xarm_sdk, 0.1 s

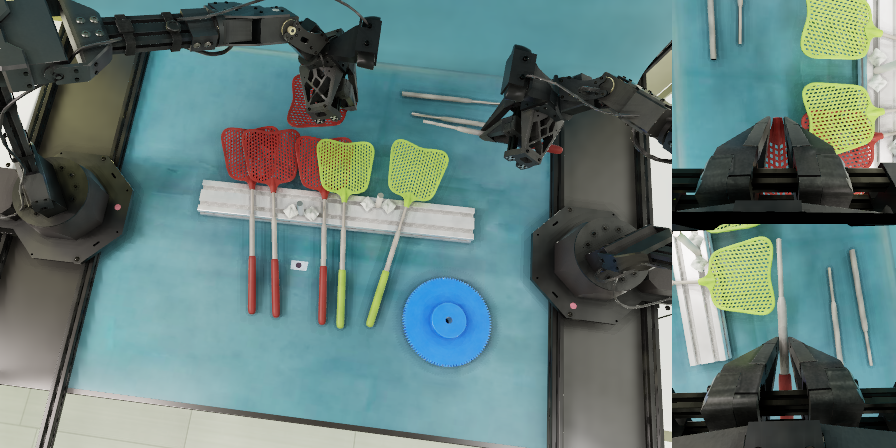R 178 -249 137, 6 56 -82, 99 -14 -2, 8. L 217 -17 121, -4 -54 -84, -100 3 3, 9. Camera -239 -27 897, 29 2 -96, 11 -99 1
right.set_servo_cartesian([177.7, -248.6, 136.5, -178.4, -34.4, 80.9])
right.set_gripper_position(113)
left.set_servo_cartesian([216.9, -17.0, 120.7, 177.9, -32.4, -90.8])
left.set_gripper_position(118)

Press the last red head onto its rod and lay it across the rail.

right.set_servo_cartesian([142.0, -225.6, 139.5, -179.0, -33.9, 80.3])
right.set_gripper_position(0)
left.set_servo_cartesian([185.3, -0.1, 135.9, 179.0, -32.9, -88.3])
left.set_gripper_position(0)
